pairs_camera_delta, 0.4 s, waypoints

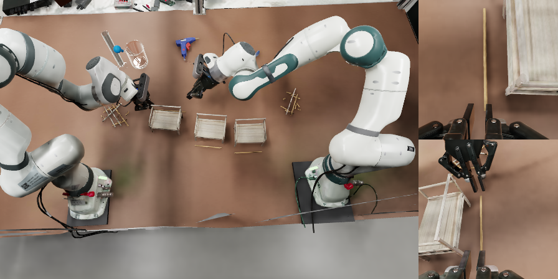R -87 -202 1166, -66 39 64, 10 -80 59, 11. L -285 -166 1238, 42 35 84, -10 94 -34, 16. Camera 1145, 0 -34 -94

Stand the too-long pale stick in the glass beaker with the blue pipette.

R: position x=+0 y=+0 z=+0 rotation rx=+0.1 ry=+0.1 rz=+0.0 grip=-1 | L: position x=+15 y=+14 z=+17 rotation rx=+0.0 ry=-0.5 rz=-1.4
